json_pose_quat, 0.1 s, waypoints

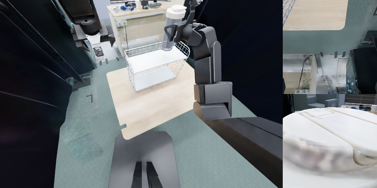R 715 -129 368, 84 53 -10, 53 -85 2, 67. L 596 218 336, 39 16 -91, -37 93 1, 99. Base. Camera 218 24 544, 50 0 -86, 0 -100 0
{"right": {"position": [0.715, -0.129, 0.368], "rotation": [0.178, -0.711, -0.211, -0.646], "gripper": 0.067}, "left": {"position": [0.596, 0.218, 0.336], "rotation": [0.212, -0.184, 0.959, 0.044], "gripper": 0.099}, "base": [0.000, 0.000, 0.000]}

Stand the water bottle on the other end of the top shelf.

{"right": {"position": [0.699, -0.085, 0.368], "rotation": [0.204, -0.703, -0.239, -0.638], "gripper": 0.052}, "left": {"position": [0.596, 0.217, 0.336], "rotation": [0.212, -0.182, 0.959, 0.041]}}
